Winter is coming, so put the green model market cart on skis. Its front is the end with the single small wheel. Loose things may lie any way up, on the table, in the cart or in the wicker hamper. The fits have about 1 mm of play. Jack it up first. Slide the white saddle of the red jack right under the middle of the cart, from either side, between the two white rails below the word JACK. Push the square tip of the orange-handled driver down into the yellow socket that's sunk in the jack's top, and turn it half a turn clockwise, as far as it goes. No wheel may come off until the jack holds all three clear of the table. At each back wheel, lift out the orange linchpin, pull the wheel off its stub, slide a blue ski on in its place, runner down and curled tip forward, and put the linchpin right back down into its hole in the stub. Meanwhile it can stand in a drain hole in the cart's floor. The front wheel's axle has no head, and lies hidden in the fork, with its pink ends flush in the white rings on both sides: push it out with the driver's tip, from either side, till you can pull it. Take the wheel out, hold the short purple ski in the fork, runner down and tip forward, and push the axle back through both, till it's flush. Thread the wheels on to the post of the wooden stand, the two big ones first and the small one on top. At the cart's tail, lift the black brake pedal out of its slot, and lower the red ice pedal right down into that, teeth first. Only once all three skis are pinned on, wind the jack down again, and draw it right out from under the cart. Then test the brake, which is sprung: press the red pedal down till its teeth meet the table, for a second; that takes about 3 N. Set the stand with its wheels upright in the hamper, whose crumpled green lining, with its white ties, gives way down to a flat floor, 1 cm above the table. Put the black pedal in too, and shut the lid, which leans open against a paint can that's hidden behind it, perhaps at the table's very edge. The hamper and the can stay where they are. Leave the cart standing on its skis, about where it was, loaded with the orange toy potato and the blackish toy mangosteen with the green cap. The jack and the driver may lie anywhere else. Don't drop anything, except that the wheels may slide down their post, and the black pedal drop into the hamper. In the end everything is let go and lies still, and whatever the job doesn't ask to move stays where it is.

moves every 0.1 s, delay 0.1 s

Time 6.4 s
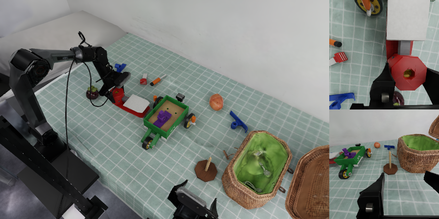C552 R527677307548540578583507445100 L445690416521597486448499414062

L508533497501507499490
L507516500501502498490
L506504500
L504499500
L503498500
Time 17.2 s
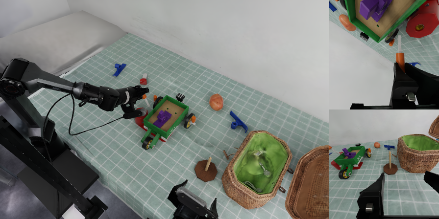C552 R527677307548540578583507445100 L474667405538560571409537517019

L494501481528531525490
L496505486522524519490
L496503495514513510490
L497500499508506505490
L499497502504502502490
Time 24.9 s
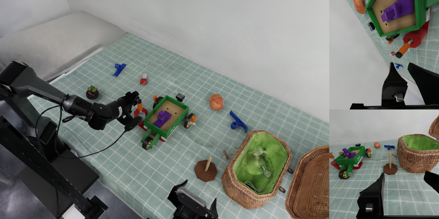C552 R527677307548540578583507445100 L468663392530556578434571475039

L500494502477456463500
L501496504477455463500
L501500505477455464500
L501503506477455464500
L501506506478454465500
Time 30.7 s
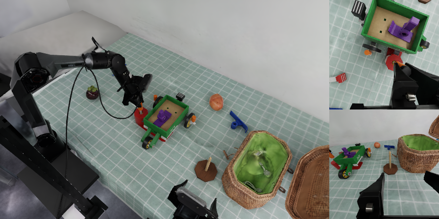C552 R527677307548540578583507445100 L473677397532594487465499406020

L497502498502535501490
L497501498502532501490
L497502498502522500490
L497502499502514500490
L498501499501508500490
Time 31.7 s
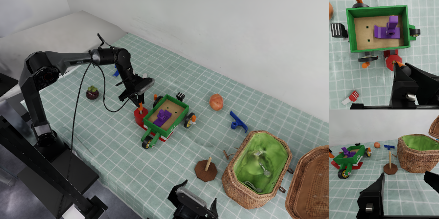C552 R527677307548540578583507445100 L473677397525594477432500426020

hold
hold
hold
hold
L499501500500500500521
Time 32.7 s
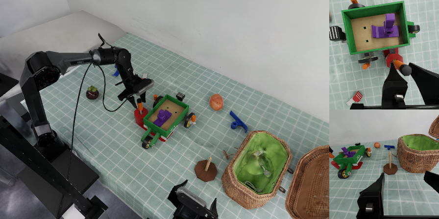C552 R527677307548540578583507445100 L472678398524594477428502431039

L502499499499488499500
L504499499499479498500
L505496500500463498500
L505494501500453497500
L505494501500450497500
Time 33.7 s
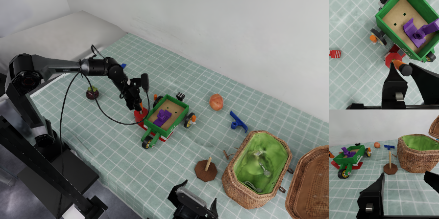C552 R527677307548540578583507445100 L472679397531595505517500401039

L502494503501460497500
L502493503501461497500
L502493502501468497500
L501494502501475498500
L502495502501486499500
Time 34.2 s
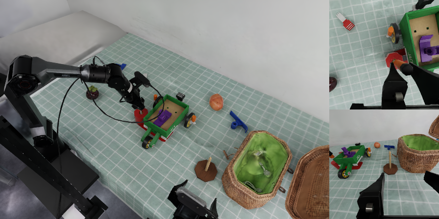C552 R527677307548540578583507445100 L472679398525594522566500424039

L502496501501494500500
L502497501
L503497500
L503496500501501500472
L503496500501501500472
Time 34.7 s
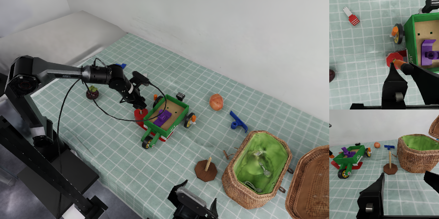C552 R527677307548540578583507445100 L472678398523594524572500431033

L502497500501501500485
L501498501501501499492
L501498501501501499492
L501498501501501499492
L501498501
L501498500
L501498500
L501498501
hold
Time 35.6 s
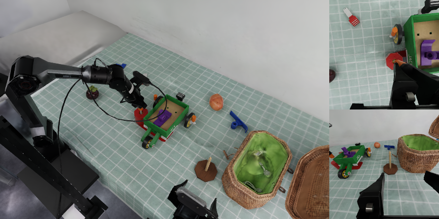C552 R527677307548540578583507445100 L472678398523594524572501430020

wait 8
L500500501500507500490
L499500502501514500490
L500500500501523500490
L501500499501528501490
L501500499501531501490
L501500499501532501490
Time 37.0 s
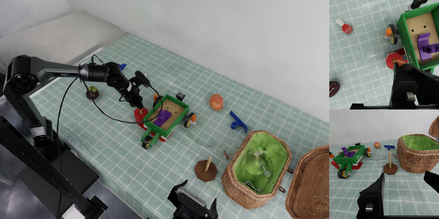C552 R527677307548540578583507445100 L472678398528594518554500416020

L501500499501532501490
L501500498501532501490
L501500498501533501490
L501500498501533501490
L501500498501530501490
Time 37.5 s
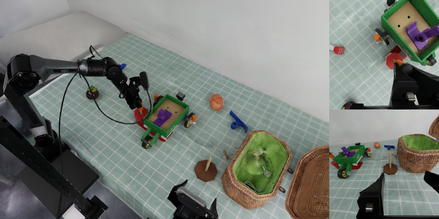C552 R527677307548540578583507445100 L472678398533594506515501401020

L501500497500526501490
L501500497500517500490
L501500498500510500490
L501500498499505500490
L501500498499503501490
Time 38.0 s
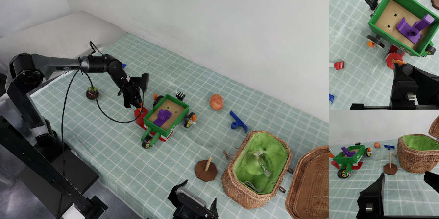C552 R527677307548540578583507445100 L472678398534594498491501400020

L501500498499503501490
L501500498499503500490
hold
hold
hold
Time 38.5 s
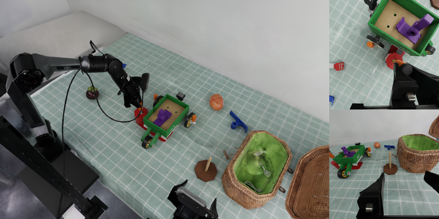C552 R527677307548540578583507445100 L472678398534594497489501401020

hold
hold
L499501500500509501490
L499501501501518501490
L498501500501524501490
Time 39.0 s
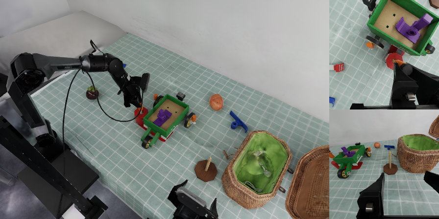C552 R527677307548540578583507445100 L473678398534594495485500401020

L496501498501528501490
L495501496501521502490
L493502495500513502490
L491502495499506503490
L490502495499504504490
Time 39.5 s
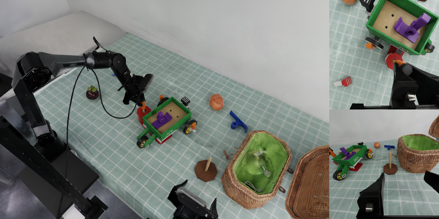C552 R527677307548540578583507445100 L475678399535593490463503407020

L490502495498504504490
L490502495498503504490
L490502495498503504521
L491502495499502503521
L495502496498499502513
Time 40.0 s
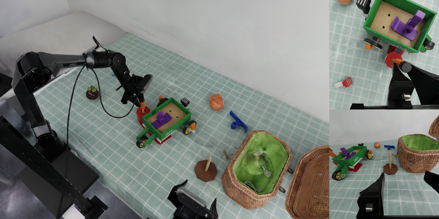C552 R527677307548540578583507445100 L472678399531594487456503410033

L503503501498493500500
L504504502498493499500
L504504502499494499500
L505503501499484496500
L507501501499474492500
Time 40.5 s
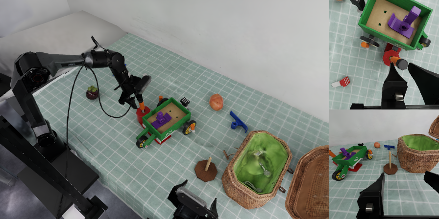C552 R527677307548540578583507445100 L471678398530594487458501409040

L507499500498461487500
L508496500498452484500
L507495500498458485500
L506494502499467488500
L505494503500483493500
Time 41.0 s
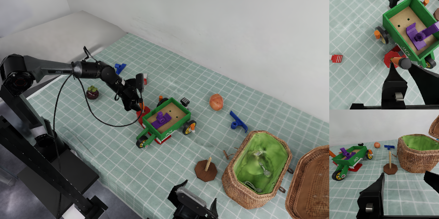C552 R527677307548540578583507445100 L472679397545589506512500401040

L504495502501493496500
L503496501502498498500
L502497501
L502497501
L502496501
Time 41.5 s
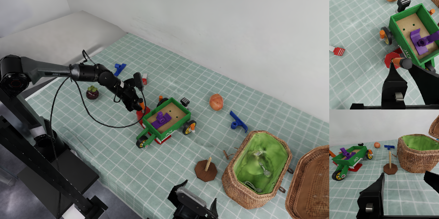C552 R527677307548540578583507445100 L472679398547588511523500403040

L502497500
L502498500
hold
hold
L500500501500500500471
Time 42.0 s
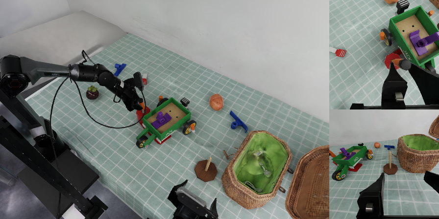C552 R527677307548540578583507445100 L473678398548587512522501403040

L500500501500500500471
L500500501500500500485
L500500500500501500491
L500500500500501500491
L500500500500500500491
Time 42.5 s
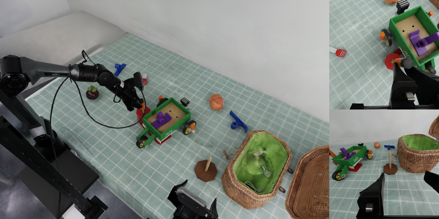C552 R527677307548540578583507445100 L473678398548587512522501402021

L499500501500505500490
L499500502500509500490
L499500501500517500490
L499500500501524501490
L499500498501526501490
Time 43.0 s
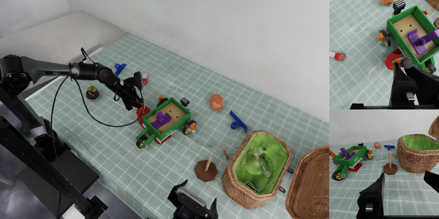C552 R527677307548540578583507445100 L473678399550587507513501401021

L499500497502525501490
L499500496502518501490
L498500495502512502490
L499500495502509502490
L499500495502508501490
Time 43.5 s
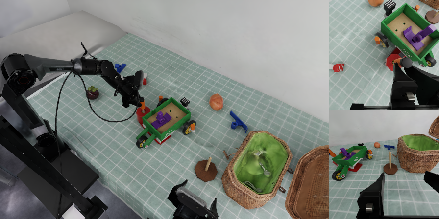C552 R527677307548540578583507445100 L473678400551586498496500400020

L499500495502508501490
L499500495502508501490
L499500496502507501490
L499500496502506501490
L499500496501505501490
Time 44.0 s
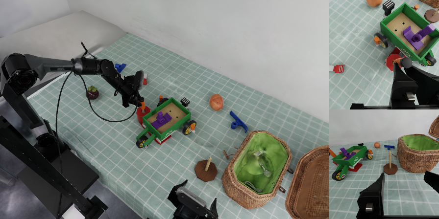C552 R527677307548540578583507445100 L473678400551586497493501400020

L499500496501504501490
L499500496
L500500496
L500500496
L500500496
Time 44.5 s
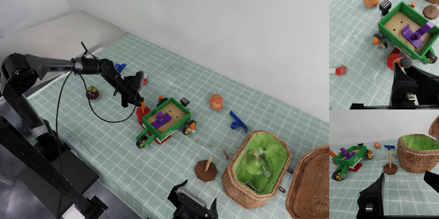C552 R527677307548540578583507445100 L473678400550587497489503401020

R496496498496498503500 L501500499499492500490
R492491496492495505500 L501500501500485499490
R489487500487492508482 L501500501500482499490
R489487504484490510482 L502500502499480498490
R486491516484489510465 L502500502498485498490
R483494526485489510472 L502500503498488498490
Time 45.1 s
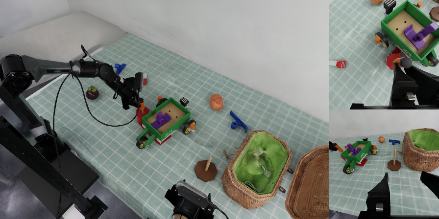C552 R523672308536554576588509453076 L472678399548588504500505400020

R482499532486490508463 L502500504497491497490
R483498528492494504475 L502500504497492497490
R480499534494495503489 L502500504497492497490
R476502542495497501478 L502500504497492497490
R471506548493497500479 L502500504498493497490
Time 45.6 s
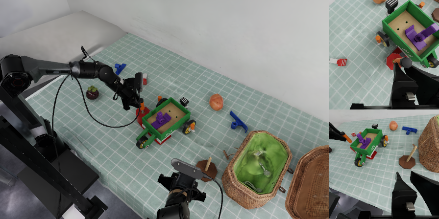C552 R514673319519570569592512463026 L472678398548588506503505400020

R467509553495497500480 L502500504498495498490
R464511555496497499489 L502500504499496498490
R464517557498498498500 L502500503499497499490
R464521559498499497500 L502500503
R466526558500500496500 L502500503
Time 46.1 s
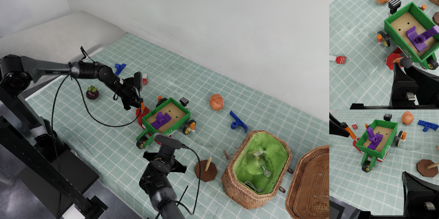C552 R501679340518577562593507464000 L472678399549587507508503400020

R467528557501500494500 L502500502
R471524542502500495500 L502500502
R474519529502499496500 L502500502
R485509514502500497500 L501500502
R496502507502501497500 L501500502
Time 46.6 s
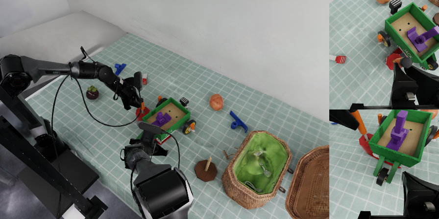C552 R488691358520576561594503466000 L472678399549587507509503400020

R502499504502501497500 L501500502
R504498503501501497500
R503498502501501497500
R504498502501501497500
R503499502
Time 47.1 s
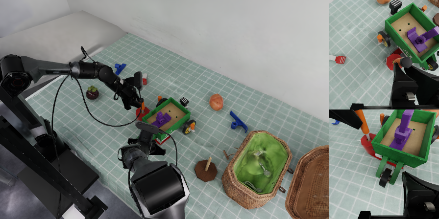C552 R487691359521575562594502465000 L472678399549587507509502400020

R502499501
hold
hold
hold
hold
